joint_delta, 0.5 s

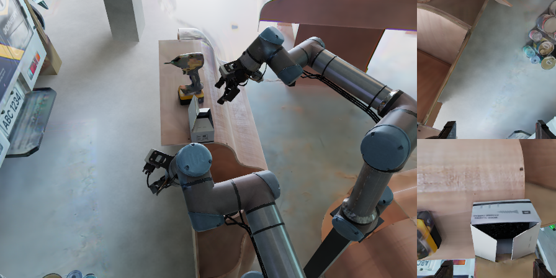R joints 97 -83 79 -109 -63 -45, 591 28 442, 30 50 -81, -85 52 1, 88. L joints 73 -126 111 -102 -82 -15, 374 371 427, 48 1 -88, -1 100 0, 88. Camera -133 596 1272, 52 -38 -77, -58 -82 1

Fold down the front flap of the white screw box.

R528525478498503495500
